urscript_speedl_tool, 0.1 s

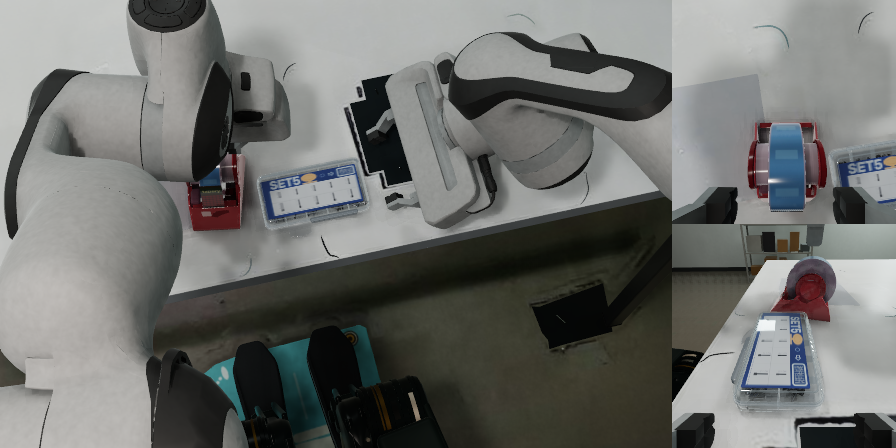R 62 1125 516, -79 58 -19, -23 1 97, 77. L -151 1048 508, 0 100 -1, 100 0 5, 54. Camera 1157, 0 93 37, 100 0 0

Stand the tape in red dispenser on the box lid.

speedl(in_tool([0.002, -0.008, 0.026, -0.02, 0.02, 0.04]), a=5) # right
rq_move(2) # right
speedl(in_tool([-0.002, 0.001, 0.033, 0.00, 0.00, 0.00]), a=5) # left
rq_move(85) # left
